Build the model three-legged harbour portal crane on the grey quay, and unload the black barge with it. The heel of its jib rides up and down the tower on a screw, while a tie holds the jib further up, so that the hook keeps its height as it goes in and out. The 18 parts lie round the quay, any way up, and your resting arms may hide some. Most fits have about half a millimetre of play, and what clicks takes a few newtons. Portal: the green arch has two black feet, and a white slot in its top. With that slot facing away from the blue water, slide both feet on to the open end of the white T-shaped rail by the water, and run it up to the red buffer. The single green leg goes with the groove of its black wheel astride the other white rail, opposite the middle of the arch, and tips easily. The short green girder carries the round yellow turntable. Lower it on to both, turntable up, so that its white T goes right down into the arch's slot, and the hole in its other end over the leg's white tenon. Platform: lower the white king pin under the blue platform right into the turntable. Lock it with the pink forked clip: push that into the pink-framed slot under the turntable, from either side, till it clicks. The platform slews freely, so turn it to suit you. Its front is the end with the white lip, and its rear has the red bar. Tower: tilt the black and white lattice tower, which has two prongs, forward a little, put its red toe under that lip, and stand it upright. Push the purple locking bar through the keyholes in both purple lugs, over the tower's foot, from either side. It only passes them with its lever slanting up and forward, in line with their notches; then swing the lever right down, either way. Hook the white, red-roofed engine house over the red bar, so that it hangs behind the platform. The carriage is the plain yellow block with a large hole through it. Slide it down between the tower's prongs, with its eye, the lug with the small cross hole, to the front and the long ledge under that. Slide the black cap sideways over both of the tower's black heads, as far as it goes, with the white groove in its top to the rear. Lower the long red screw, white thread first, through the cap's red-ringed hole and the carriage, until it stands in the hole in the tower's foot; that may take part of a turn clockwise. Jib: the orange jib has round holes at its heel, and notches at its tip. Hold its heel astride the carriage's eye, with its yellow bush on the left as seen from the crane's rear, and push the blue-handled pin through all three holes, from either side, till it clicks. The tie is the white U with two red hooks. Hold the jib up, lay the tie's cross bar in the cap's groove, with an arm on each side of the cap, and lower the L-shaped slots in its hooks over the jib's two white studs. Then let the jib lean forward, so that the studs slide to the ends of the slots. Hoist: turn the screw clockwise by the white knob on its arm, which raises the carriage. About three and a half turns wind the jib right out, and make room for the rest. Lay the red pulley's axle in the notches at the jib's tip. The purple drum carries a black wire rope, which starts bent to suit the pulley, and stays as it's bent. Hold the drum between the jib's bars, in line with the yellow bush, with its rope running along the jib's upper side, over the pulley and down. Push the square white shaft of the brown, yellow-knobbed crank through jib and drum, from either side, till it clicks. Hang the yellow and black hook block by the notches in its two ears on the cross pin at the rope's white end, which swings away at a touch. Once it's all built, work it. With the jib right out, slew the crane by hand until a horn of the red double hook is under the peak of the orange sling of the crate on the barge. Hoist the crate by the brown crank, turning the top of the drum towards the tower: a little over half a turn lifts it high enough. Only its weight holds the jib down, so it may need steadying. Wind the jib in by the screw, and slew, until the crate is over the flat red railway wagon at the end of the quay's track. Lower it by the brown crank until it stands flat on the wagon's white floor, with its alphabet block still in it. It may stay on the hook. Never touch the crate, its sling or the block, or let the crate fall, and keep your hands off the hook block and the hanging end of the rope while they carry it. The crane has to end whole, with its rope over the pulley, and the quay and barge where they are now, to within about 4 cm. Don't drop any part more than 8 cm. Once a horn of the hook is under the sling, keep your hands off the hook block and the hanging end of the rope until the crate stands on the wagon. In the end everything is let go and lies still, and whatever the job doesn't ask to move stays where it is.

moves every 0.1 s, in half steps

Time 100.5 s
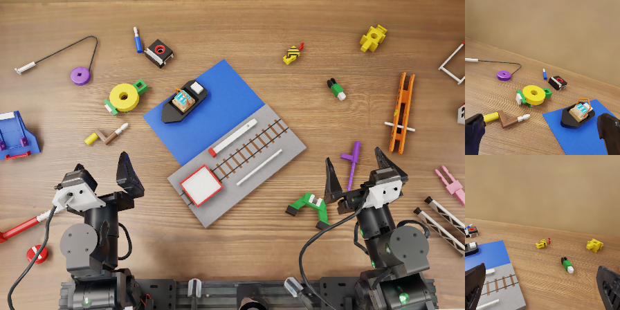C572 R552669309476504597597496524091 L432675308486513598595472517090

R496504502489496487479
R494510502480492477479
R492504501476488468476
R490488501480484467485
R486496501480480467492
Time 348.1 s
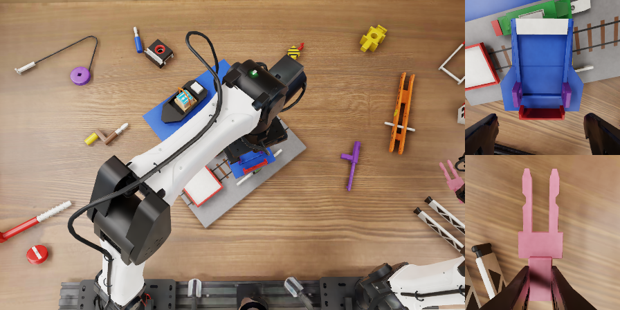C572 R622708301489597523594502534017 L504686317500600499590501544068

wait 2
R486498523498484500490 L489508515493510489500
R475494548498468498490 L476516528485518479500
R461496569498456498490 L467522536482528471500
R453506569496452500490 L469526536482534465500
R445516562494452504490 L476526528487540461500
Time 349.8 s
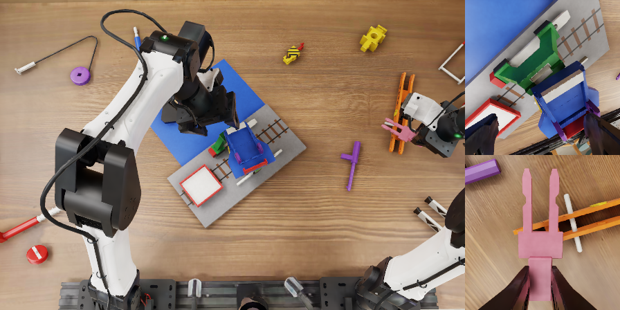C572 R597702332479597513550500587017 L489692330541589481591459505068

R450520527496468502490 L502518500500528472500
R444522526494464502490 L502518496500528472500
R436522526494462502490 L505518492500532470500
R446522522494466502490 L505518492500528474500
R438522520494464500490 L504518496504528470500
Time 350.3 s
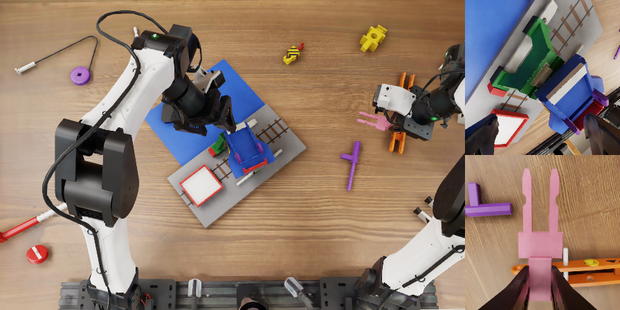C572 R584702339477597508529499596017 L488694330550583475584446489068

R434522521494462500490 L504514496506528466500
R443524518494468500490 L504512494504524470500
R437524516494466502490 L504514494504524468500
R433524511492462501490 L506514494507524464500
R441524510494466500490 L504512496506520468500
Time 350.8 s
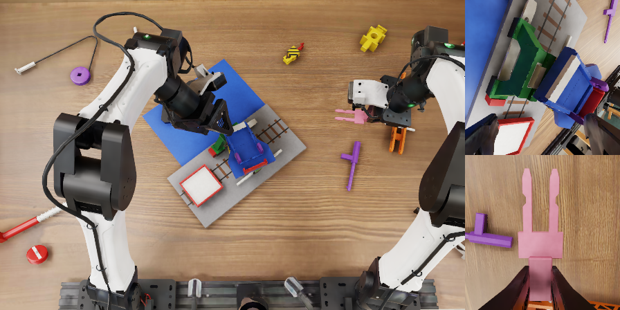C572 R571701344476597502507499600017 L488695330559576472571435474068

R433526509494464500490 L502512496508520467500
R429526507494462500490 L504510496511522465500
R437526506494466500490 L504510496508518467500
R432528501494464500490 L504510500511518465500
R430526501494464500490 L504508500515518463500
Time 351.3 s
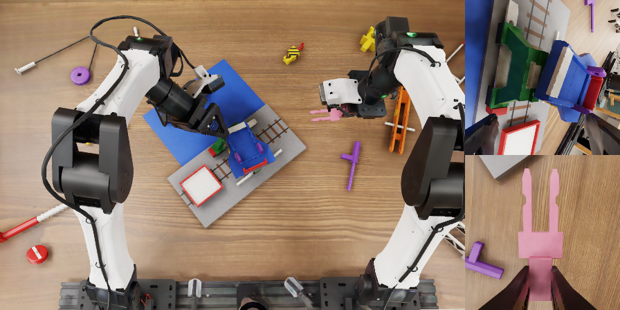C572 R557701346476597498484499599017 L487696329567568470556427461068

R436526499492468499490 L504506502512514467500
R432528495492464499490 L502506502515512465500
R428530493494462500490 L502504504517512463500
R434530491494466500490 L502506504515510465500
R431528487494464498490 L504506502510508475500
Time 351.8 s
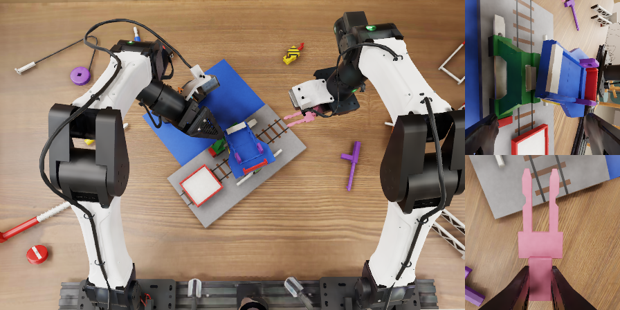C572 R541701346477597492462498593017 L486696330575559471540424448068

R435528485492466497490 L506504500503504482500
R437530486492466497490 L506502500501502486500
R459532489494476498490 L506504500497500490500
R469532490494480498490 L506506502497498490500
R473530488494482498490 L504506502496498494500
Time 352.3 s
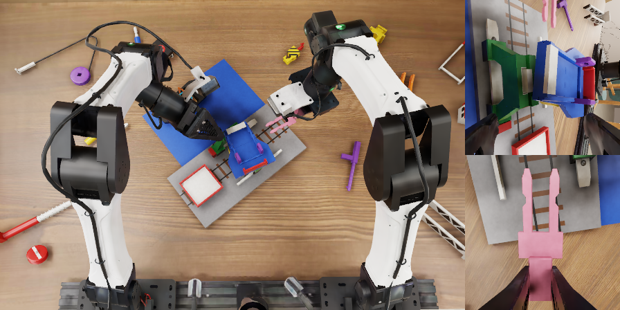C572 R531701345478597489448498585017 L487696330578556470535423447068

R471530488492482497490
R473530484492484497490
R479532488492486497490
R481530489492488497490
R483532489492488497490
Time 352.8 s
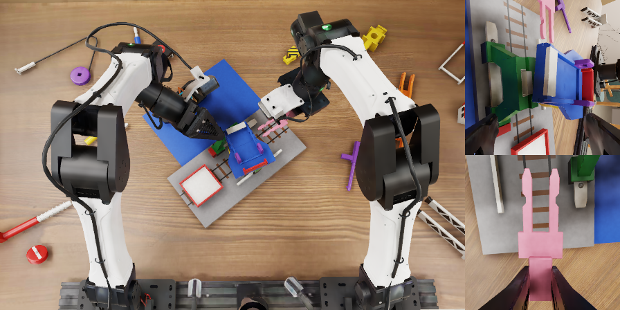C572 R526701344479597487441498581017 L487696330579554470534422447068

R481532489492488495490
R481530489492488495490
R487530489492490495490
R495532492494492498490
R501532492492494497490
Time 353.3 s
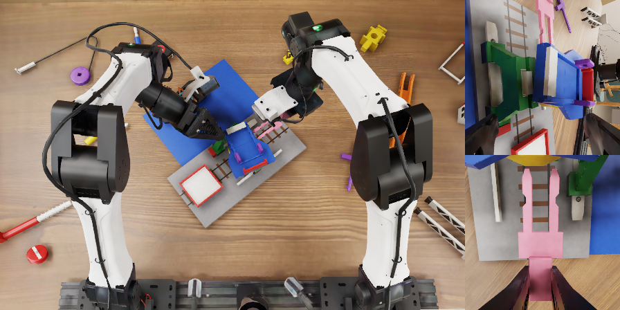C572 R523701343480597486438498578017 L487696330579554470534422447068

R503532492492496495490
R503532492492496495490
R503532492492496495490
R500526494494498498490
R500516496
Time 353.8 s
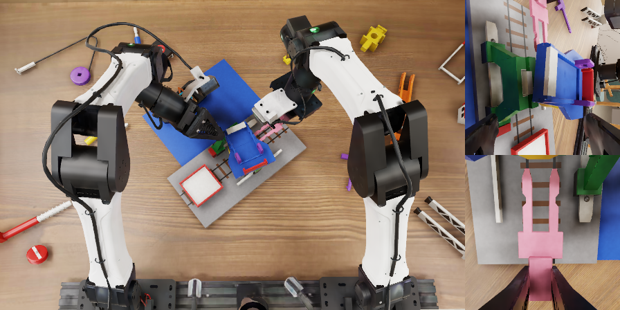C572 R523704342481597483437501578017 L487696330579554470534422447068

R500506496
R500506498
R500506496
R500504496
R500504494
R500504496
hold
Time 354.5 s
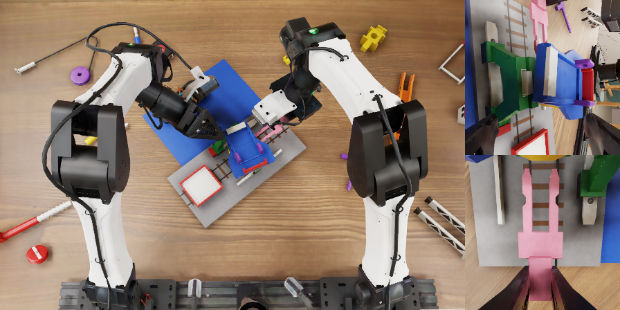C572 R523705342481597482436502577017 L487696330579554470534422447068

hold
hold
hold
R494500500502500500490
R488500499504500500490
R484500499506500502490
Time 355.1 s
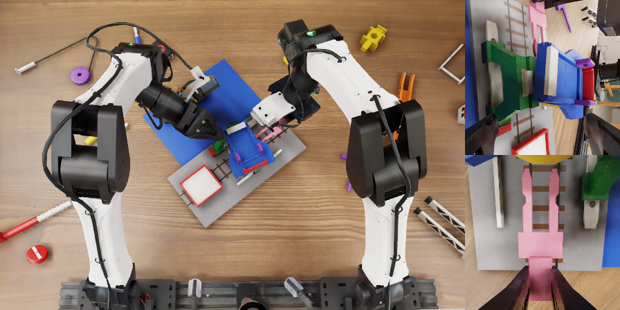C572 R522706341482597482436502576017 L487697330578554470534422447068

R488496499
R494488502
R498484506
R498482506506504502490
R498482506506504502490
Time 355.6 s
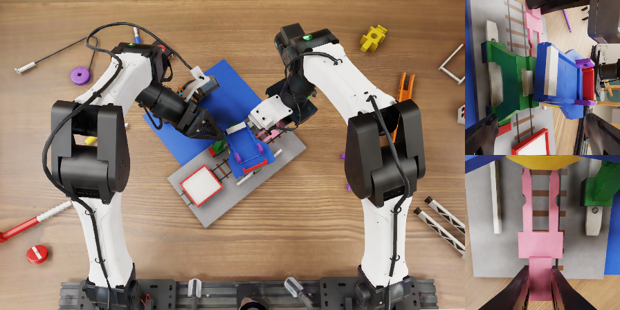C572 R521707340482597482435502576017 L487697330578554470534422447068

R498482506
R498480506
R498480506
R498482504
R498488504
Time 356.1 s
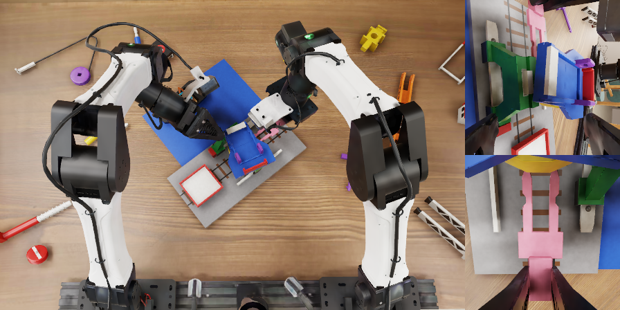C572 R521705341481597485436500577017 L487697330578554470534422447068

hold
hold
hold
R500500498498498500490
R502500496496498500490
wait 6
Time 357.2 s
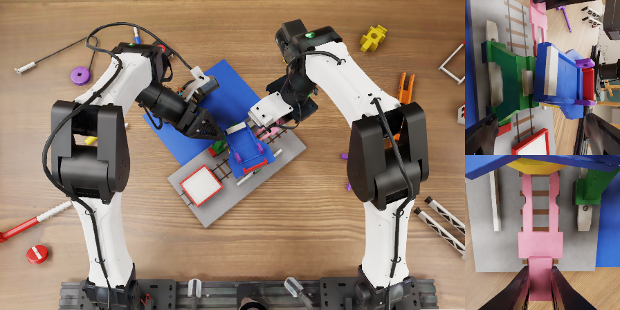C572 R521704341481597485436499577017 L487697330578554470534422447068

R500504498
R500506498
R500506498
R498506496
R496506494
R494506494
R492506493498502498490
R491506491
R489506489
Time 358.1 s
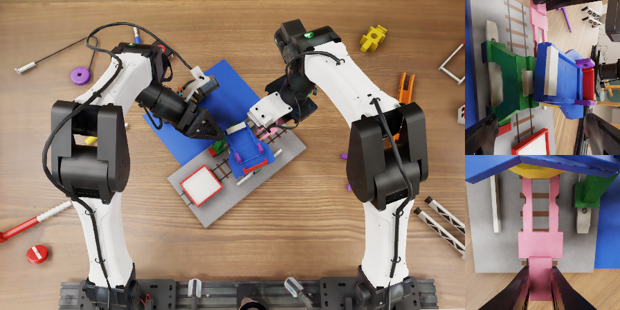C572 R520704341481597485436499577017 L487697330578554470534422447068

R491506489
R495506492
R496506494
R496506494
R496506494
R496506494
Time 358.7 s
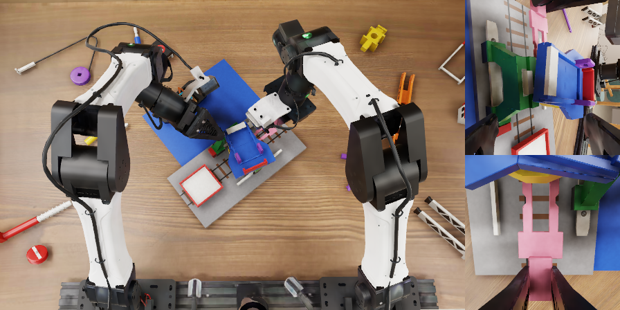C572 R520704341481597484436500577017 L487697330578555470534422447068

R496506494
R499506492
R499504492
R498502494
hold
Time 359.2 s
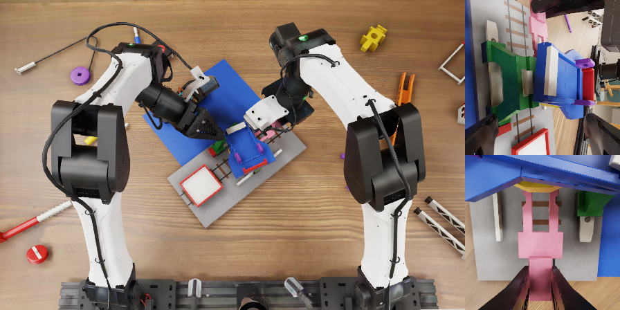C572 R519705339482597483436501577017 L487697330578555470534422447068

R504500500
R504498500
R504498502
R506498502
R504498502
R504498502
hold
R494498496
R487498489
R483498487
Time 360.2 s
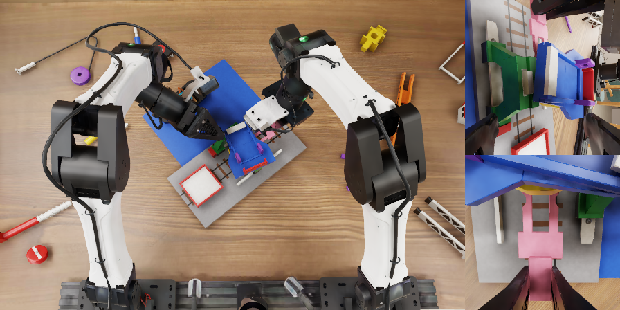C572 R519705338481597483437501577017 L487697330578555470534422447068

R477498482
R471498480
R473498480
R479496484504500498490
R483496487
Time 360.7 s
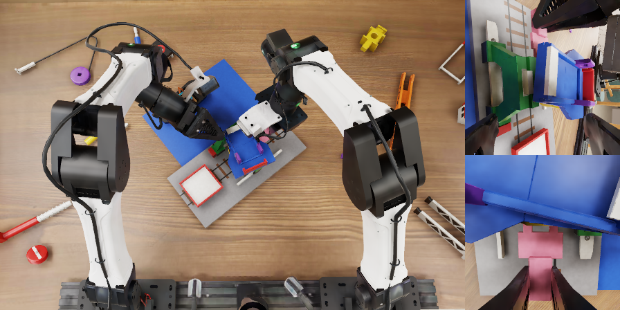C572 R515705336481597484437501578017 L487697330578555470534422447068

R481496487
R479498486
R479498486
R479498486
R483498489
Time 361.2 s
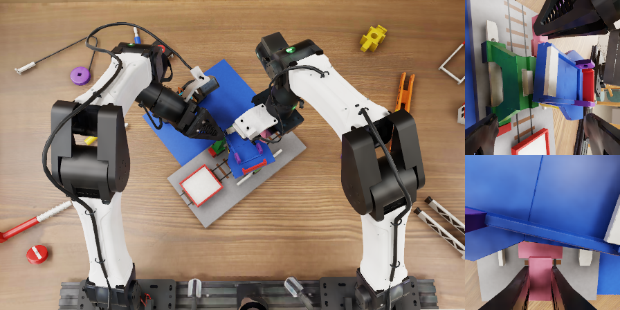C572 R513705334482597484437501578017 L487697330578555470534422447068

R487498491
R488498493
R490498495
R490498495
R492498495
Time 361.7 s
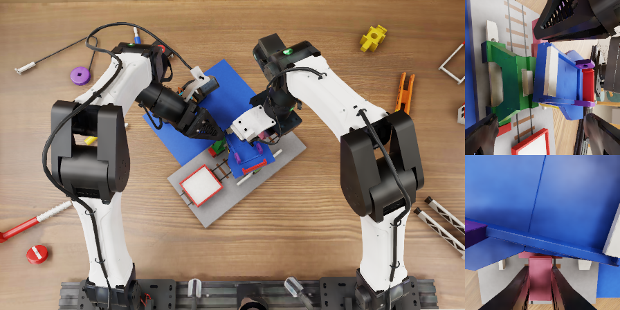C572 R512705333482597484437501578017 L487697330578555470534422447068

R494498498
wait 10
R498498498498500502490
R495498492496500504490
R495498492496498504490
R489496489494498506490
R485496485493498508490
R485496487493498508490
R485496487493498508490
R485496487493498508490
R485496487493498508490
R485496487493498508490
R485496487493498508490
R485496489493498508490
R485496489493498508490
R485496489495498508490
R487496491495498508490
R487496491495498508490
R487496491495498508490
R487498491495498508490
R487498491495498508490
R487498491495498508490
R487496491495498508490
R487496491495498508490
R487498491495498508490
R492498495498498504490
R496498498498500502490
R500498500500500500490
R500498500500500500514
R500498500500500500510
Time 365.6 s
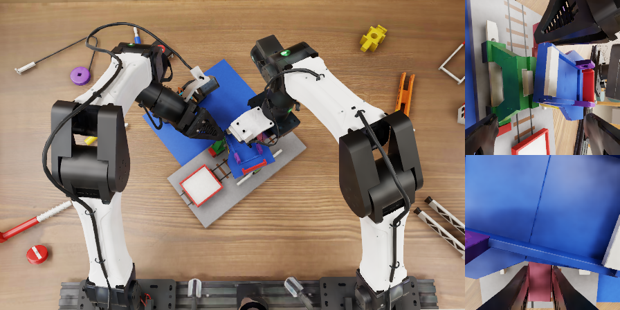C572 R511704331481596482437502577023 L487697330578555470534422447068

R500500502500500500507
R509502517506500496500
R509502517506500496500
R509502517506500496500
R509504515506502496500
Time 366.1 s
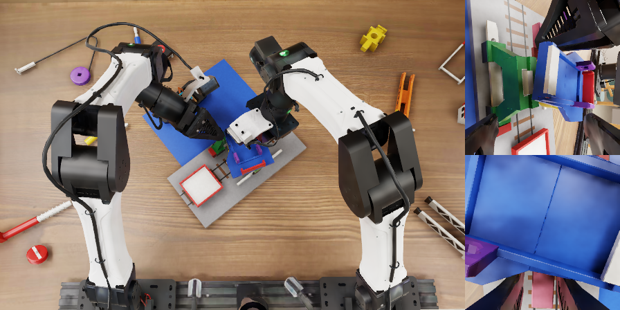C572 R510704331480596481436502577027 L487697330578555470534422447068

R509504513504502496500
R511504509504502494500
R509504509504502494500
R509504509504502494500
R512504507502502494500
R510502505
R508502503
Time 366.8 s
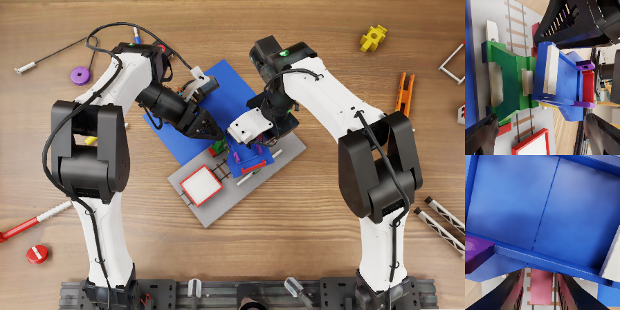C572 R511704331481597482436502577027 L487697330578555470534422447068

R504502502
hold
hold
hold
hold
R506486502
